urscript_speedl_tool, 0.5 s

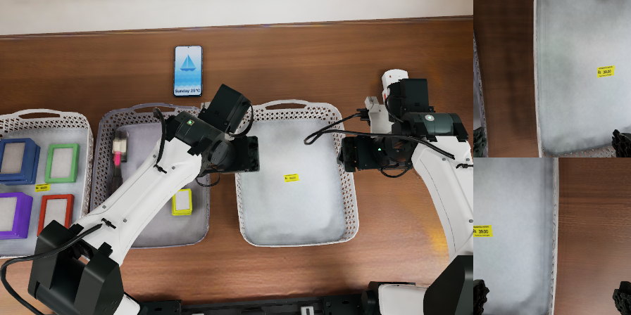R 260 763 291, -13 97 20, 99 12 8, 83. L -11 754 282, 25 95 19, 97 -25 0, 84. Camera 905, 0 93 36, 100 1 0

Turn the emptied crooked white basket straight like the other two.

speedl(in_tool([0.002, 0.002, 0.001, 0.00, -0.05, 0.01]), a=5) # right
rq_move(0) # right
speedl(in_tool([0.000, -0.003, 0.009, 0.02, -0.03, -0.01]), a=5) # left
rq_move(0) # left
